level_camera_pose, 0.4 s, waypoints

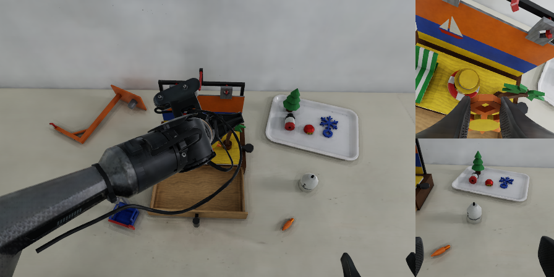R 277 450 77, 1 35 94, 100 -2 0, 100. L -9 432 334, 8 74 67, 94 -28 19, 26. Camera 628, 0 81 58, 100 0 0
R569613269501535594600498500100 L498608334508574567594472519026

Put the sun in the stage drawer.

L499620328523587544573455551021
